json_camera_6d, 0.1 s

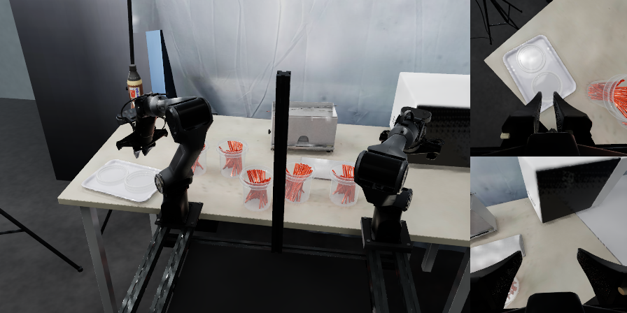R 522 -23 1265, 39 22 89, 86 25 -44, 100. L -305 -13 1365, -27 60 76, 82 -27 51, 21. Camera 836, 0 -86 -52
{"right": {"position": [0.522, -0.023, 1.265], "rotation": [0.320, -0.943, 0.095, 0.861, 0.248, -0.443], "gripper": 0.100}, "left": {"position": [-0.305, -0.013, 1.365], "rotation": [-0.510, -0.756, 0.411, 0.816, -0.273, 0.510], "gripper": 0.021}}

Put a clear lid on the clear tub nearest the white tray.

{"right": {"position": [0.542, -0.019, 1.265], "rotation": [0.399, -0.904, 0.156, 0.826, 0.279, -0.490], "gripper": 0.100}, "left": {"position": [-0.328, 0.008, 1.367], "rotation": [-0.647, -0.614, 0.452, 0.735, -0.344, 0.585], "gripper": 0.020}}
